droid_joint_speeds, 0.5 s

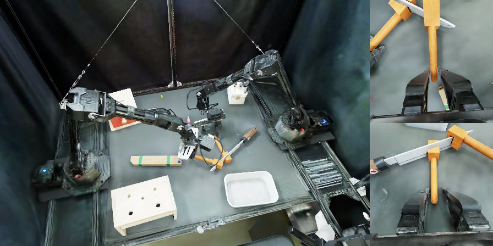R joints -29 34 10 40 85 -146, 38 -116 13, -79 -12 -61, -15 99 0, 27. L joints -2 18 13 -11 41 37, -39 10 37, -15 -27 -95, -84 54 -2, 14. Camera -510 150 905, 60 -13 -79, -22 -97 -1

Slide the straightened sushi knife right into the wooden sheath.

[-0.06, -0.16, 0.06, 0.00, 0.04, 0.10, 0.53, 0.00, 0.00, 0.00, 0.00, 0.00, 0.00, 1.00]
